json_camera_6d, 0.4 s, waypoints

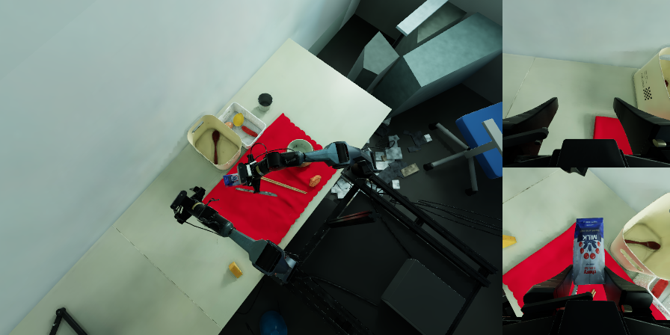R -28 46 1203, -52 31 80, -17 -95 26, 47. L -279 140 1175, -57 -16 81, 54 -81 22, 100. Camera 1376, 1 -25 -97
{"right": {"position": [-0.028, 0.046, 1.203], "rotation": [-0.838, 0.006, -0.545, -0.175, -0.950, 0.260], "gripper": 0.047}, "left": {"position": [-0.279, 0.140, 1.175], "rotation": [-0.619, -0.562, -0.548, 0.542, -0.811, 0.220], "gripper": 0.100}}

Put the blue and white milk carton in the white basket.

{"right": {"position": [-0.003, -0.046, 1.196], "rotation": [-0.867, -0.218, -0.447, 0.058, -0.937, 0.345], "gripper": 0.004}, "left": {"position": [-0.279, 0.140, 1.175], "rotation": [-0.620, -0.562, -0.548, 0.542, -0.811, 0.220], "gripper": 0.100}}
